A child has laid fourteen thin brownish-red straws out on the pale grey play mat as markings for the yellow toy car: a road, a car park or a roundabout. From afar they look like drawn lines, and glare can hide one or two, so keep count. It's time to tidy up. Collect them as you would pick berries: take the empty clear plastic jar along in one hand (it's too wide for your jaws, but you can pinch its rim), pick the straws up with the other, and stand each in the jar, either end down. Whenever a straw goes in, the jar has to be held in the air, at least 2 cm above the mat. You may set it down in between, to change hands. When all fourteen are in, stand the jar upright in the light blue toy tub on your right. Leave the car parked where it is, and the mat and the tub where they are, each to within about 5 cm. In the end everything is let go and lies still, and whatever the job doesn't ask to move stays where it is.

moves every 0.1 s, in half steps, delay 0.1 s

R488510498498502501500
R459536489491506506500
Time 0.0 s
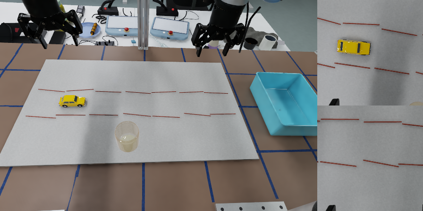C552 R553596380500600503599500513087 L435595379502600509598496520088

R416574474482512509500
R366618451472520516500
R321656421459528517500
R350630429467524514500
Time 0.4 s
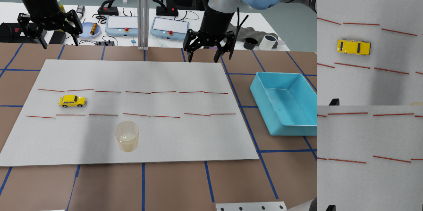C552 R544604378496600497600504508087 L435595379502600509598496520088

R331648402457528511500
R320660375451532507500
R356628395459526506500
R345640369453530502500
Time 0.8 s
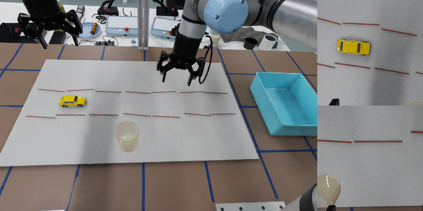C552 R524622367489597480599510495087 L435595379502600509598496520088

R349640352451532496500
R353640340449532492500
R389608370460526492500
R408592380466522490500
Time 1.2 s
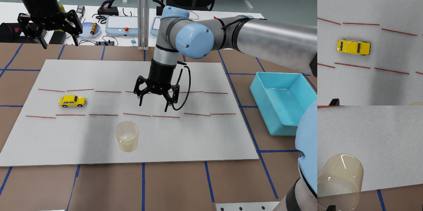C552 R506638350486592463598507481087 L435595379502600509598496520088

R435566408473516492500
R457544436483510494500
R473528461490506496500
R487516479495504498500
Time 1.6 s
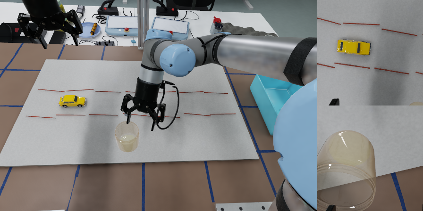C552 R497647338486587453596501473087 L435595379502600509598496520088

R494508490
R496504495
R497502497
hold
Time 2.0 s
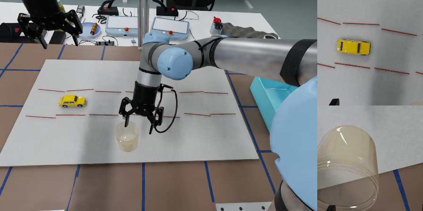C552 R496648336486587452596500472087 L435595379502600509598496520088

hold
hold
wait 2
R500508500500500500460 L500500500500484500460
R500516500500500500460 L500500500497470499460
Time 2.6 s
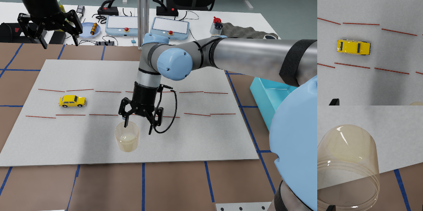C552 R495648336486587452596500471087 L435595379502600509598496520088

R500524500500500500460 L500500500497456499460
R500530500 L500500500495446498490
R499532498500500500460 L500500500495440498460
R499534498500500500460 L500500500495440498460
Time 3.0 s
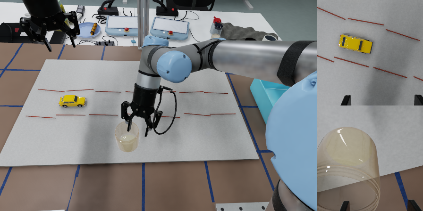C552 R495650336486587452596500471062 L435595379502600509594496533067

R499526498500500500460 L500498500497452499465
R499518498500500500460 L500498500497452499470
R500510500500500500460 L500498500497450499473
R500506500500500500470 L501498502497446499483
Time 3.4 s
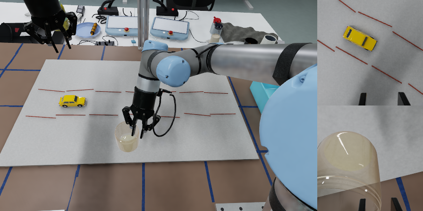C552 R495654336486587452596500471022 L435595378500600507583496556029

R500502500500500500485 L501500502495442498495
R500500500500500500492 L501500502495440498500
R500498500500500500494 L500500500495438498500
R500498500500500500495 L500500500495436498500
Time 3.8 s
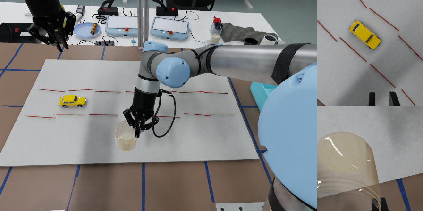C552 R495655336486587452596500471005 L435595379500600506570496572018

R500498500500500500495 L500498500497436497500
L500498500497436499500
L501498502497436497500
R500492500 L501500502496442500500
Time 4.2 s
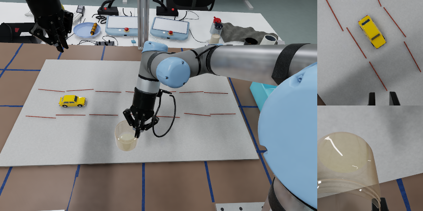C552 R495655336486587452596500471005 L435595378499600504548497588018

R500486500 L501500502496450500500
R500480500 L500500500497458499500
R500476500 L500500500497464499500
R501472502 L500498500497470499500
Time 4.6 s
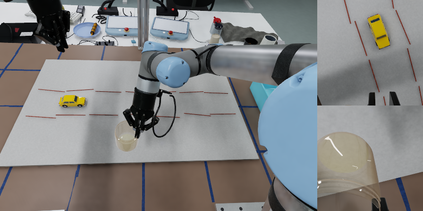C552 R495654336486586452596500471005 L435595378499600502525499597018

R501472502 L500498500497472499500
R501474502 L501498502497476499500
R499476503 L499500503499478498500
R499478503 L499500503499480498500
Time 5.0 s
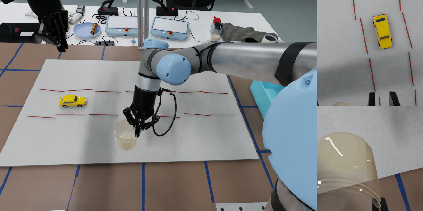C552 R495652335486586452596500471005 L435595378500600500513500599018

R499478503 L498500501500480500500
R499480503 L498500501500484500500
R499482503 L498500501500488500500
R499482503 L498500501500492500500
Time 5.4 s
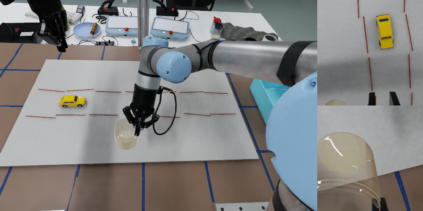C552 R495650336486586452596500471005 L435595378500600500505500600018

R501484502 L498500501
R501484502
R501484502
R499484503
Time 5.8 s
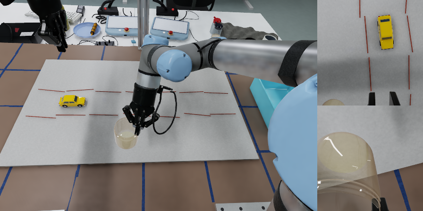C552 R495649336486586452596500471004 L435595378500600500503500600018

R499484503
R499484503
R499484503
R501484502
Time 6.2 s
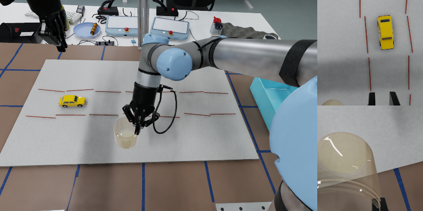C552 R495648336486586452596500471004 L435595378500600500502500600018

R501484502
R501486502
R499488503
R499488503
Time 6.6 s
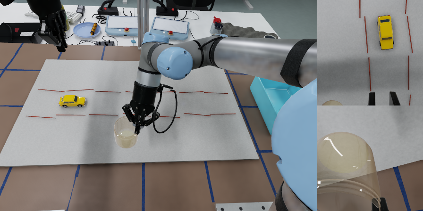C552 R495647336486586452596500471004 L435595378500600500502500600018

R499490503
R499492503
R501494502
hold
